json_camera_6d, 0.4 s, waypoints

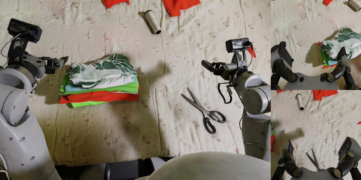R 307 -117 763, -26 -59 76, 97 -16 21, 121. L -275 -118 620, 5 -59 81, 96 26 13, 121. Camera 854, 18 -29 -94
{"right": {"position": [0.307, -0.117, 0.763], "rotation": [-0.001, -0.789, -0.614, 0.965, -0.161, 0.206], "gripper": 0.121}, "left": {"position": [-0.275, -0.118, 0.620], "rotation": [0.286, -0.767, -0.574, 0.957, 0.261, 0.127], "gripper": 0.121}}

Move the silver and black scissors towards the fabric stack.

{"right": {"position": [0.315, -0.085, 0.780], "rotation": [-0.059, -0.808, -0.587, 0.949, -0.228, 0.218], "gripper": 0.121}, "left": {"position": [-0.275, -0.118, 0.620], "rotation": [0.286, -0.767, -0.574, 0.957, 0.261, 0.127], "gripper": 0.121}}
